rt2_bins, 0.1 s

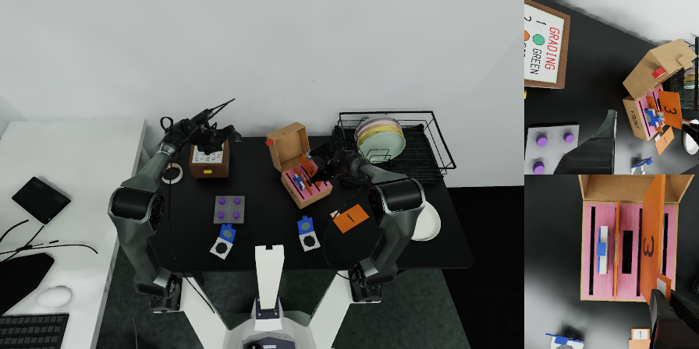R 368 -219 152, 31 16 -94, 46 -89 1, 3. L 437 102 283, 38 -51 -77, 3 -83 56, 79. Camera -167 10 1078, 51 -2 -86, -5 -100 -1

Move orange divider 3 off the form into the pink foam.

0 127 128 126 128 130 127 255 128 128 128 128 128 128 49
